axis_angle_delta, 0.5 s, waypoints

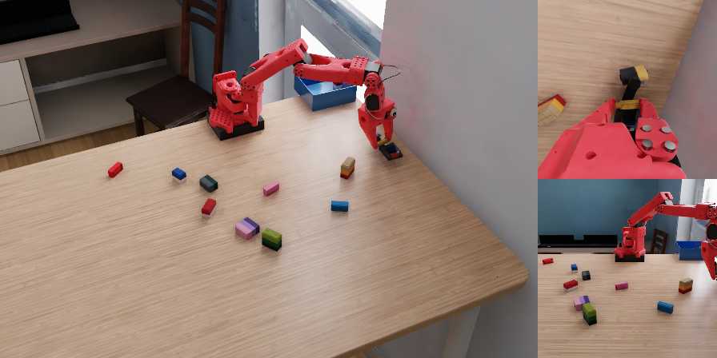R 228 -194 34, 12 -10 -99, 98 16 10, 26. Camera -429 -1102 857, 32 70 -64, 91 -41 0

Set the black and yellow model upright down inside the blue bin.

position: 0.4 8.3 4.6; rotation: 0.23 0.05 -0.97 29.3; gripper: 0.0
